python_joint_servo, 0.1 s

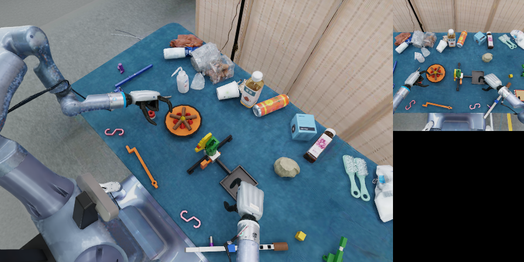R joints 33 -70 13 -94 -85 38 7, 370 -180 83, -21 60 -77, 91 41 8, 46, tips -9 92 123, -22 130 145, -24 79 88, -41 80 79, -57 82 66. L joints -50 -73 15 -100 53 68 -25, 394 200 100, 3 -84 -55, 100 4 -1, 72, tips 4 85 136, 19 144 151, 19 78 80, 37 82 73, 54 83 64. Camera 181 -221 850, 32 34 -89, 73 -68 0
right.servo_j([0.577, -1.230, 0.218, -1.633, -1.485, 0.663, 0.114])
right.gripper.move(0.046)
right.move_thumb(-0.009, 0.092, 0.123)
right.move_index(-0.022, 0.130, 0.145)
right.move_middle(-0.024, 0.079, 0.088)
right.move_ring(-0.041, 0.080, 0.079)
right.move_little(-0.057, 0.082, 0.066)
left.servo_j([-0.872, -1.280, 0.263, -1.741, 0.934, 1.183, -0.432])
left.gripper.move(0.072)
left.move_thumb(0.004, 0.085, 0.136)
left.move_index(0.019, 0.144, 0.151)
left.move_middle(0.019, 0.078, 0.080)
left.move_ring(0.037, 0.082, 0.073)
left.move_little(0.054, 0.083, 0.064)

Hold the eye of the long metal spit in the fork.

right.servo_j([0.553, -1.174, 0.153, -1.581, -1.675, 0.729, 0.195])
right.gripper.move(0.036)
right.move_thumb(-0.009, 0.092, 0.122)
right.move_index(-0.022, 0.128, 0.144)
left.servo_j([-0.819, -1.259, 0.292, -1.675, 0.996, 1.161, -0.454])
left.gripper.move(0.059)
left.move_thumb(0.003, 0.087, 0.134)
left.move_index(0.019, 0.141, 0.151)
